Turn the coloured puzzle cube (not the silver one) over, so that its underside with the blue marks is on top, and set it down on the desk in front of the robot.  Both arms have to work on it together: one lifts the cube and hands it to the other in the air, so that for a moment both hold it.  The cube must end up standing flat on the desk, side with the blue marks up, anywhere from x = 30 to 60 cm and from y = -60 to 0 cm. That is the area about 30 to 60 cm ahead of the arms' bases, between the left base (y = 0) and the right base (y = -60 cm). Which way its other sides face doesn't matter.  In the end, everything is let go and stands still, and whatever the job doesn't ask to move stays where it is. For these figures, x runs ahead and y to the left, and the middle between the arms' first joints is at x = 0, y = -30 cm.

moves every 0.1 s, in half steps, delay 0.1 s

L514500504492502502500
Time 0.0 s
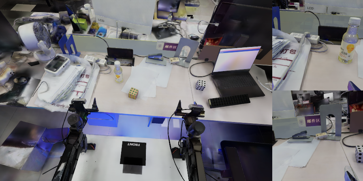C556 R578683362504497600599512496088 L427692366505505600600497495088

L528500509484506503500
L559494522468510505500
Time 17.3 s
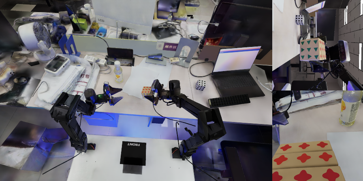C556 R517697382416543533540508591058 L480693375595499531500400497087

R573534499482510432490 L501506489496506501500
R570534498480506431490 L502508491496506501500
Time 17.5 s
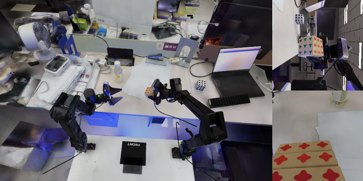C556 R524700382429561535546503589058 L480693375595499531500400497087

R566538497478498431490 L501508489496506501500
R563540494476494432490 L502508491496504501500
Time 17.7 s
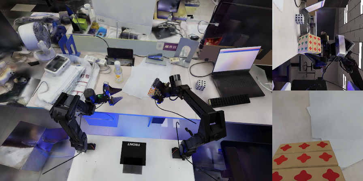C556 R530703383444577532548499588058 L480693375595499531501400497087

R554542492473488435490 L502508491496504501500
R552542493471484436490 L502508491496506501500
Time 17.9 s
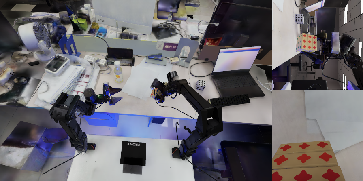C556 R535708383461589525546496589058 L480693375595499531501400497087

R548546492469480438490 L502506491496506501500
R547548490465476439490 L502506491496506501500
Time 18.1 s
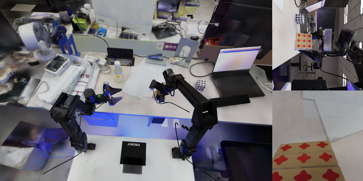C556 R539712384478596515540495591058 L480693375595499531501400497087

R541560492475482457490 L502508491496504501500
R539570491484488475490 L502508491496504501500
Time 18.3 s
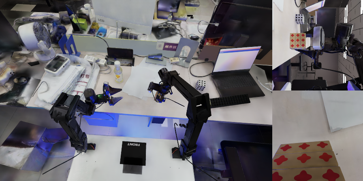C556 R543718383493600504533498594058 L480693375595500531501400497087

R527562494493494490490 L502506491496504499500
R517550501498498494490 L502506491496506499500
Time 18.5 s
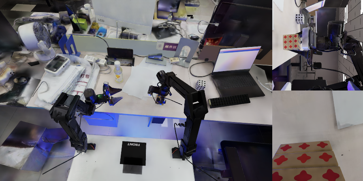C556 R545725382499600500530501595058 L480693375595500531501400497087

R509532502 L502506491496506501500
R506520500 L502508491494506502500
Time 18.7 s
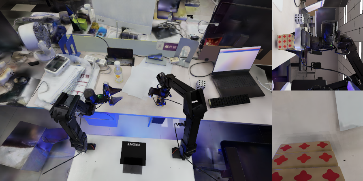C556 R546729382500600500530500595058 L480693375595499531500400496087

R506510498 L502508491494504502500
R507504496 L502508491496504501500
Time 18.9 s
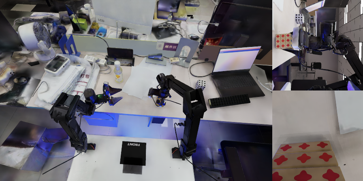C556 R546731383500600500530500595058 L480693375595500531501400497087

R507500494 L502508491
R507500494 L502508491496506501500
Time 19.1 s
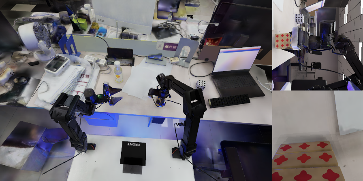C556 R546731383500600500530500595058 L480693374595500531501400497087

R507500494 L502508491496506501500
R507500496 L502508491496504501500
R507498496 L502508493
R507498496 L500508492496504501500
R507498496 L500508492496504501500
R507498496 L502508491496506501500
R507498496 L502508491496506501500
R505498496 L502508491496506501500
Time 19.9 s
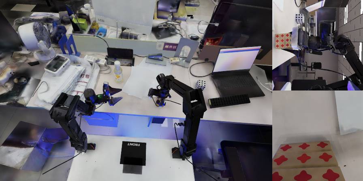C556 R546731383500600500530500595058 L480693374595500531501400497087

R503500497 L502506493496504499500
L502506493496504499500
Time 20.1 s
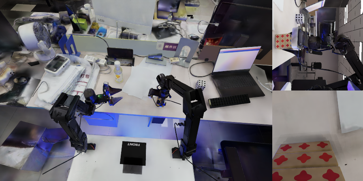C556 R547731382501600500530500596058 L480693374595500531501400497087

L502508493496504501500
L502508491494506502500
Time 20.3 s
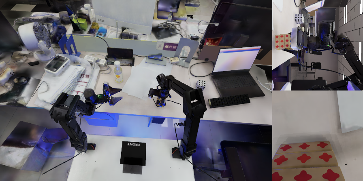C556 R547731382501600500530500596058 L480693374595499531500400496087

L500508492494504502500
L502508491496504501500
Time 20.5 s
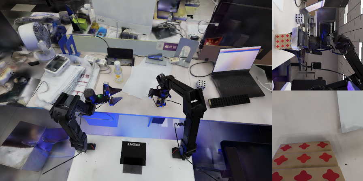C556 R547731382501600500530500596058 L480693374595500531501400497087

L502508491496506501500
L502508493496506501500
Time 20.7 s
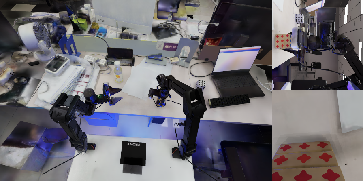C556 R547731382501600500530500596058 L480693374595500531501400497087

L502508493496504501500
L502508493496504501500
L500510492496504501500
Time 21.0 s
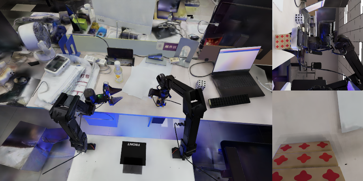C556 R547731382501600500530500596058 L480693375595499531501400496087

L500510492496504501500
L502508491496506501500
L502508491496506501500
L502508491496506499500
R500506500 L502508491496504499500
R500512500 L502508491496504501500
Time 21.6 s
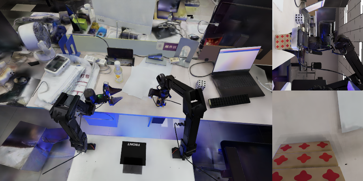C556 R547731382501600499530500596058 L480693375595499531500400496087

R500516500 L502508491494504502500
R499518502 L502508491494506502500
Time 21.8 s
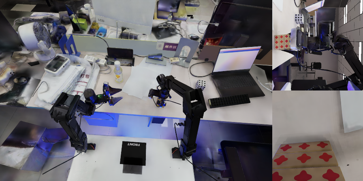C556 R547732382501600499530500596058 L480693374595499531500400496087

R500500500 L502508493496506501500
R500500500 L502508493496506501500
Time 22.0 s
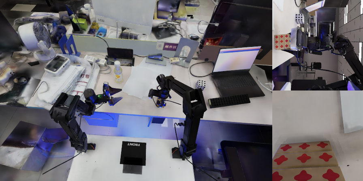C556 R547732382501600499529500596058 L480693374595499531501400497087

L500508492496504501500
L502508491496504501500
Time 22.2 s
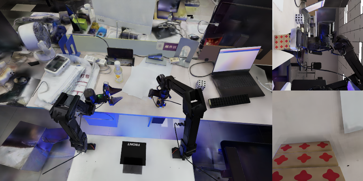C556 R547732382501600500529500596058 L480693375595499531501400497087

L502508491496504501500
L502506491496506501500
L502506491496506501500
R500502500500500500532 L502508491496506501500
R500502500500500500532 L502508491496504501500
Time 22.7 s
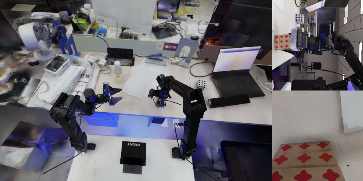C556 R547732382501600500529500596059 L480693375595500531501400497087

R500500500500500500527 L502506491496504501500
R498500501500500500508 L502506491496504499500
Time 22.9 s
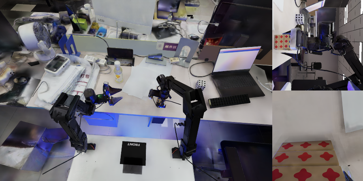C556 R547732382501600499530500596084 L480693375595500531501400497087

L500508492496506499500
L500508492496504501500
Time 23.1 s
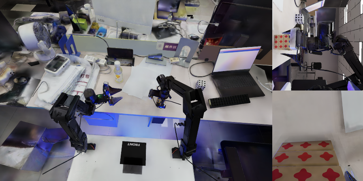C556 R547732382501600499530500596087 L480693374595499531500400496087

L502508491494506502500
R498476501 L502508491494506502500
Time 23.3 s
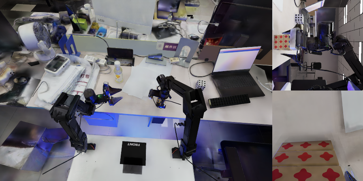C556 R547732382501600499530500596087 L480693374595499531500400496087

R498454501 L502508491496506501500
R498412501 L502508491
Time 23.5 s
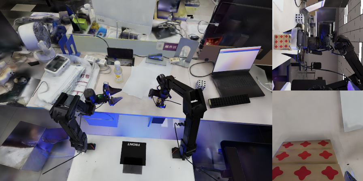C556 R547730382501600499530500596087 L480693375595500531501400497087

R500382500 L502506491
R501398496 L502506491
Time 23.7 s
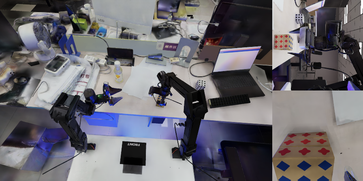C556 R547722383501600500530499596087 L480693375595499531501400497087

R501432489 L502508491496504501500
R501470489 L502508491496504501500
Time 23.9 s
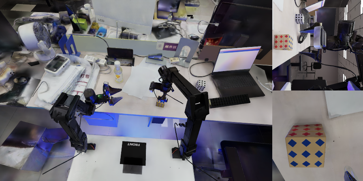C556 R547712383501600501530499596087 L480693375595499531501400497087

R500488494 L502508491496504501500
R501496498 L502506491496506501500
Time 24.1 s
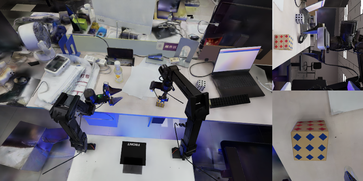C556 R547710382501600499530500596087 L480693374595500531501400497087

L502506491496506501500
L502508491496506501500
R498496499 L502508493496504501500
R498496499 L502506493496504499500
L502506491496504499500
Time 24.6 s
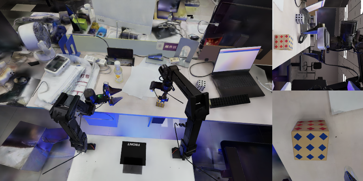C556 R547710382502600499530500596087 L480693374595500531501400497087

L502506491496506501500
L500508492494504502500
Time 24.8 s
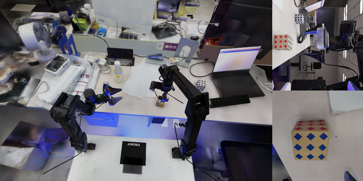C556 R547710382502600499530500596087 L480693374595499531500400496087

L502508491494504502500
L502508491496504501500
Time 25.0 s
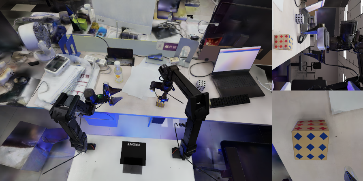C556 R547710382502600499530500596087 L480693374595499531500400497087

L502510493496504501500
L500508494496504501500
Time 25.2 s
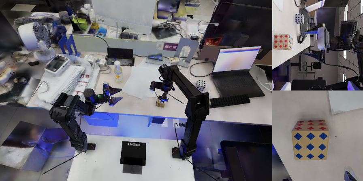C556 R547710382501600499530500596087 L480693374595499531501400497087

L500508494496504501500
L502508493496506501500
L502508493496506501500
L502508491496504501500
L502510491496504501500
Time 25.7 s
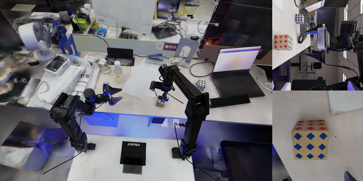C556 R547710382501600499530500596087 L480693375595499531501400496087

L502510491496504501500
L500508492496504501500
L500508494496504499500
L502508493496506499500
L502508491496506501500
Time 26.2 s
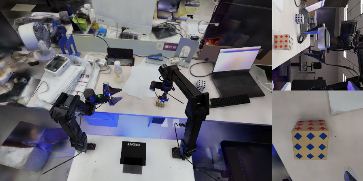C556 R547710382501600499530500596087 L480693374595499531500400496087

L502506491496504501500
L502506491494504502500
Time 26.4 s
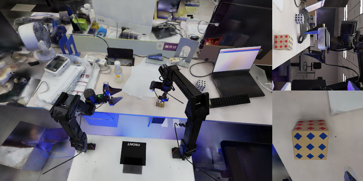C556 R547710382501600499530500596087 L480693375595499531500400496087

L502508491494506502500
L502510491494504502500
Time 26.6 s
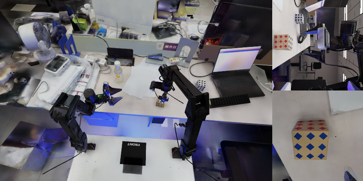C556 R547710382501600499530500596087 L480693374595499531500400496087

L502508491496504501500
L500508492496504501500
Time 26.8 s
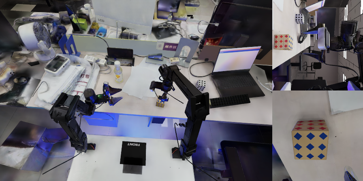C556 R547710382501600499530500596087 L480693374595500531501400497087

L500508494496504501500
L502508493496506501500
L502506491496506501500
L502508491496506501500
L502508491496504499500
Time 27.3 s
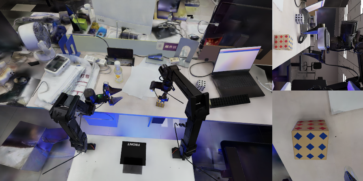C556 R547710382501600499530500596087 L480693375595500531501400496087

L502508491496504499500
L502508491496504501500
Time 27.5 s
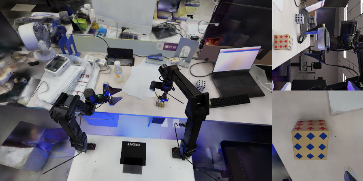C556 R547710382501600499530500596087 L480693374595499531500400496087

L502508491494506502500
L502508491494506502500
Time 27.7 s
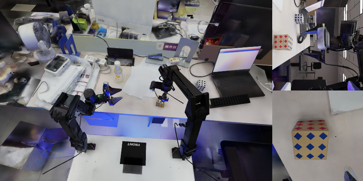C556 R547710382501600499530500596087 L480693374595499531500400496087

L502508491496506501500
L502508493
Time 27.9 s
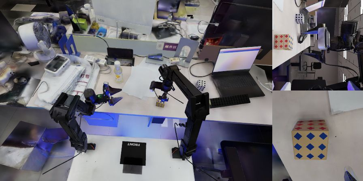C556 R547710382501600499530500596087 L480693374595500531501400497087

L502506493
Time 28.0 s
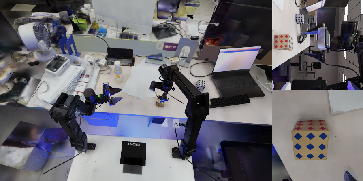C556 R547710382501600499530500596087 L480693375595500531501400497087

done
